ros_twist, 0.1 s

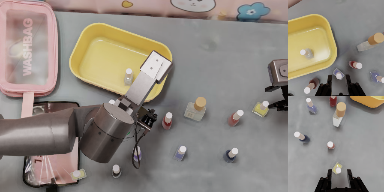R 439 -239 113, -9 45 -89, 98 19 0, 33. L 381 54 111, 41 -24 -88, -49 -87 0, 29. Camera 147 30 966, 30 3 -95, 10 -99 0

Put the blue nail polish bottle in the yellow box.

right_twist: {linear: {x: 0.000, y: -0.006, z: -0.007}, angular: {x: 0.00, y: 0.00, z: 0.00}}
right_gripper: {position: 0.034}
left_twist: {linear: {x: 0.003, y: 0.003, z: 0.006}, angular: {x: 0.00, y: 0.00, z: 0.00}}
left_gripper: {position: 0.030}
